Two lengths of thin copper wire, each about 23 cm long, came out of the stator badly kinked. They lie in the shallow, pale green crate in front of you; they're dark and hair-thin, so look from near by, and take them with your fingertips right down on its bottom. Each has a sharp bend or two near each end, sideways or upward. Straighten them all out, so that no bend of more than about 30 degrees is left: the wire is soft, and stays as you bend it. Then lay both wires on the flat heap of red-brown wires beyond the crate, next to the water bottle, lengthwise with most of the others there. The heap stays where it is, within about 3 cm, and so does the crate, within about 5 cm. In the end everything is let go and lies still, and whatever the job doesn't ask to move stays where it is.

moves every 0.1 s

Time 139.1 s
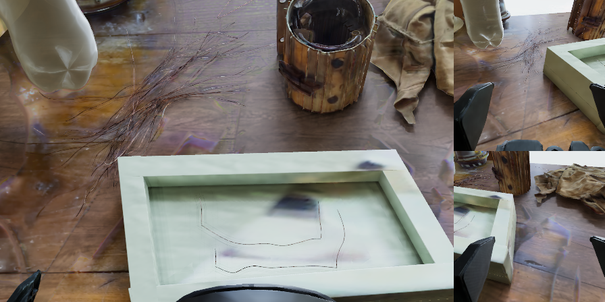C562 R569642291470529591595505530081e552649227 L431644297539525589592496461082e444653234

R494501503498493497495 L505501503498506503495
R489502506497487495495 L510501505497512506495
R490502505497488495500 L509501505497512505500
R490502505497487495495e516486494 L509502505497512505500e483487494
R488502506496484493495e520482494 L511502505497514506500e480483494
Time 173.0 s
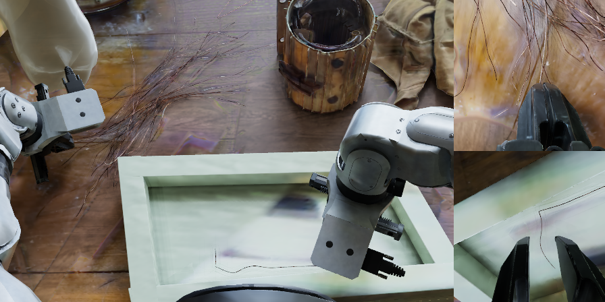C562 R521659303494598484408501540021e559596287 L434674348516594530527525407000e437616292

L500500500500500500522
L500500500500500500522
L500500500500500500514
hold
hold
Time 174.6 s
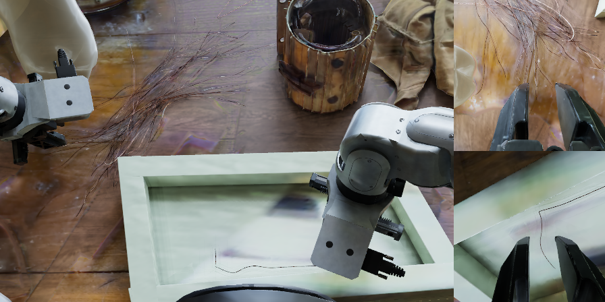C562 R521659303494598483408501540021e559596287 L437659343521594525511523403021e432605287

L521483481494524502500
L521488481495524502500
L522492480495523501500
L523498479495523501500
L524500479495524501500
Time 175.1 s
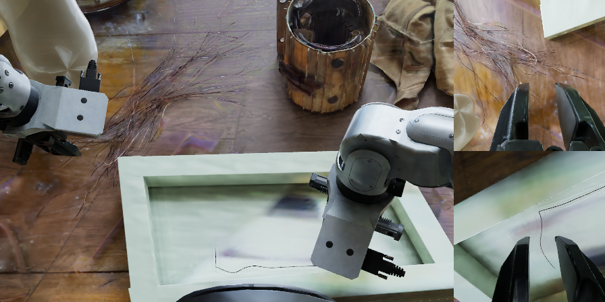C562 R521659303494598483408501540021e559596287 L445654335526596510479516404021e432601286

L525502479496524501500
L525502479496524501500
L526503478496524501500
L525502478496524501500e500504502
L526502478496524501500e501504503
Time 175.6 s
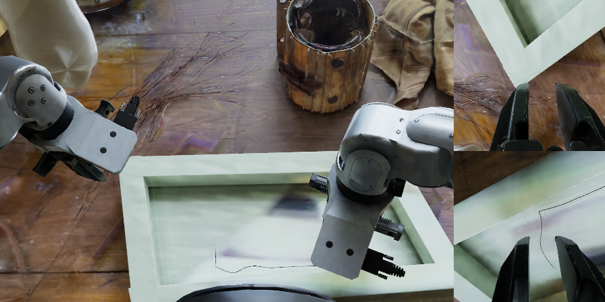C562 R521659303494598483408501540021e559596287 L455655326526596495448509415021e432600286

L526501480497524500500
L526500480496524501500
L526501479496524501500
L526501479496524500500
L525501479497524500500
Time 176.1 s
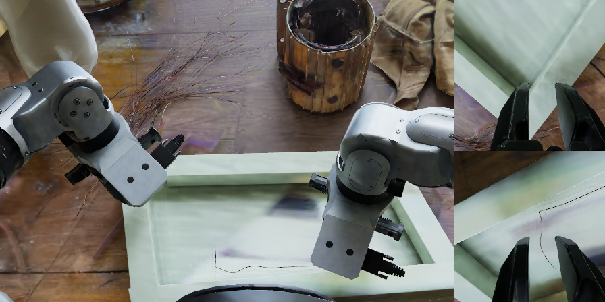C562 R521659303494598483408501540021e559596287 L465655317521596480422504437021e434601288

L525500479497524500500
L524500479497524500500
L524501479496524500500
L524501479496524500500
L523502481497522500500
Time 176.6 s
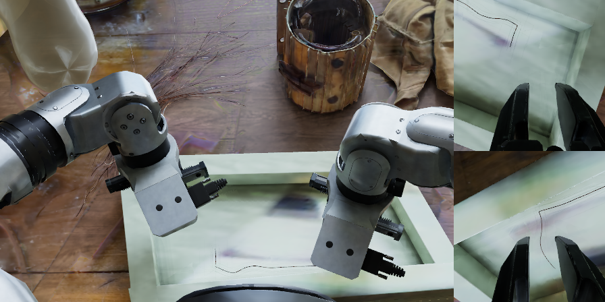C562 R521659303494598483408501540021e559596287 L474656309512594469407500464021e439601292

L520502483497520500500
L516502486498516500500e515495508
L513502488499513499500e514494506
L510504489498510499500
L509505488497508499500
